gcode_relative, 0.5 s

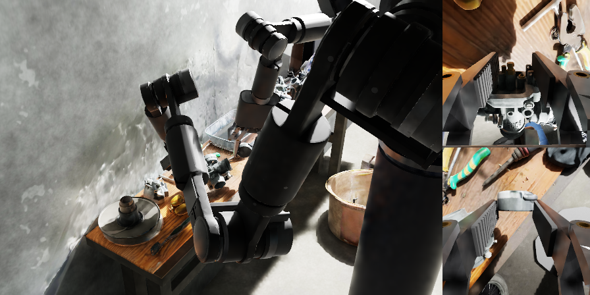R 412 -3 83, 29 -16 -95, -79 -60 -14, 38. L 484 107 39, 4 -46 -89, 80 -52 31, 37. Camera -120 886 774, 47 -69 -55, -83 -56 0

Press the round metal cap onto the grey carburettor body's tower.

T1 G91 G1 X-0.8 Y-2.6 Z-1.0 A-0.9 B7.0 C17.9 S27.2
T2 G91 G1 X0.0 Y0.0 Z0.0 A0.0 B0.0 C0.0 S0.0
